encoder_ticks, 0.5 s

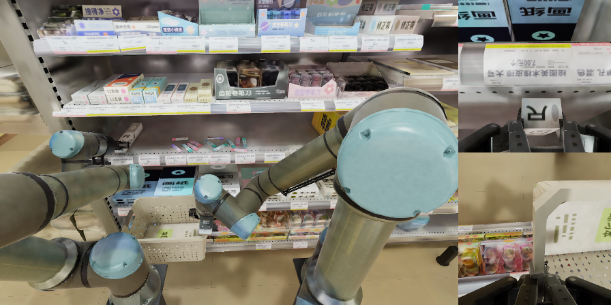R joints 144 -88 139 -161 -106 54, 210 87 642, 40 11 -91, 1 99 12, 4. L joints 91 -113 147 -181 -91 1, 436 436 846, 84 -1 -54, 1 100 0, 37. Camera -329 15 1316, 83 -3 -56, -4 -100 -1
3686,1047,3631,213,845,2658,4,3081,758,3716,-10,1008,2060,37

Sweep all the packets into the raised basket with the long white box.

3650,1005,3620,255,857,2623,0,3081,752,3722,-7,930,2110,0
